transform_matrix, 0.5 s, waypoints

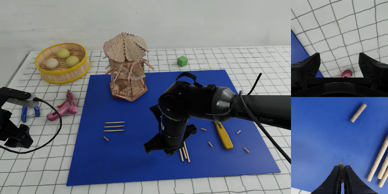R 251 -12 48, -2 -1 -100, 38 -93 1, 3. L 269 396 107, 11 -5 -99, 31 95 -2, 70. Camera 27 60 535, 66 -2 -75, -3 -100 0
right matrix: 0.925 0.379 -0.018 0.251 0.379 -0.925 -0.013 -0.012 -0.022 0.005 -1.000 0.048; gripper: 0.003
left matrix: -0.944 0.314 0.106 0.269 0.310 0.949 -0.054 0.396 -0.117 -0.018 -0.993 0.107; gripper: 0.070

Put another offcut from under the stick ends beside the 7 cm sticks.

right matrix: 0.730 0.667 0.150 0.299 0.653 -0.745 0.136 0.109 0.203 -0.001 -0.979 0.060; gripper: 0.000
left matrix: -0.943 0.314 0.106 0.269 0.310 0.949 -0.053 0.396 -0.117 -0.017 -0.993 0.107
